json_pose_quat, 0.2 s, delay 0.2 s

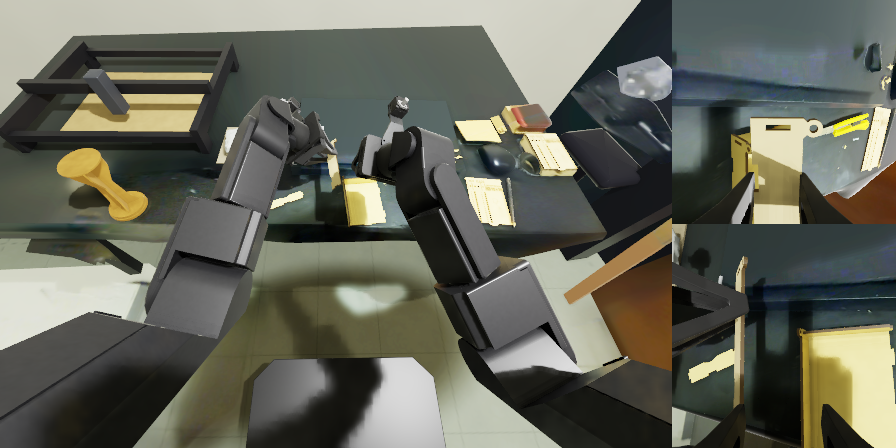R 591 -34 140, 54 39 -75, 8 -91 -41, 40. L 664 37 104, 24 -64 -73, 9 -73 68, 24. Base. Camera 213 29 546, 52 -1 -86, -2 -100 0
{"right": {"position": [0.591, -0.034, 0.140], "rotation": [0.215, -0.935, 0.023, -0.283], "gripper": 0.040}, "left": {"position": [0.664, 0.037, 0.104], "rotation": [0.357, 0.925, 0.085, 0.096], "gripper": 0.024}, "base": [0.000, 0.000, 0.000]}

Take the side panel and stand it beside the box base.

{"right": {"position": [0.592, -0.031, 0.141], "rotation": [0.217, -0.933, 0.021, -0.285]}, "left": {"position": [0.666, 0.025, 0.106], "rotation": [0.377, 0.918, 0.080, 0.093], "gripper": 0.013}}
